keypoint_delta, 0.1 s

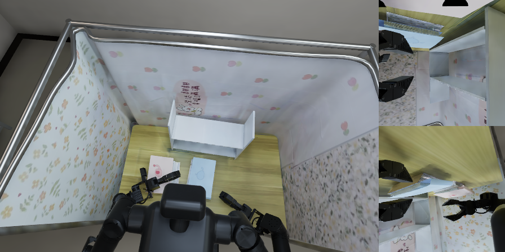R 214 1209 103, -77 17 61, -5 -98 22, 38. L -38 1141 210, 93 0 37, 0 -100 0, 50. Camera 1280, 2 91 41, 100 -2 0

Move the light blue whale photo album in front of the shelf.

R497507502489493489485500479 L500500500501505500501496499
